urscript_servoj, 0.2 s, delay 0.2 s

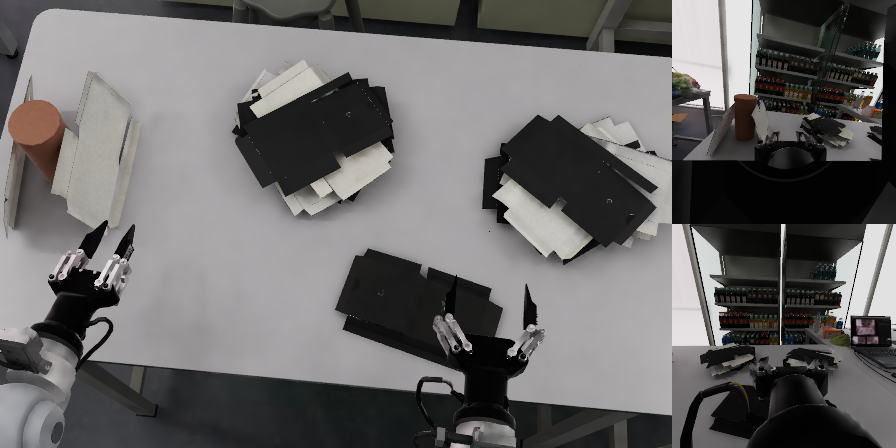R joints -91 70 22 134 16 -21 23, 455 -208 166, 98 -2 -22, -1 -100 3, 86. L joints 90 -70 -44 -122 -33 24 2, 482 293 113, 95 -12 -29, -7 -98 18, 41. Camera 141 -54 1117, 36 5 -93, 14 -99 0
servoj([-1.5851, 1.2153, 0.3778, 2.3337, 0.2721, -0.3629, 0.3936]) # right
rq_move(0) # right
servoj([1.5745, -1.2193, -0.7608, -2.1346, -0.5721, 0.4164, 0.0323]) # left
rq_move(135) # left

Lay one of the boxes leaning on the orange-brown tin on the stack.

servoj([1.6338, -1.1929, -0.8896, -2.0926, -0.7767, 0.4276, 0.0664]) # left
rq_move(139) # left
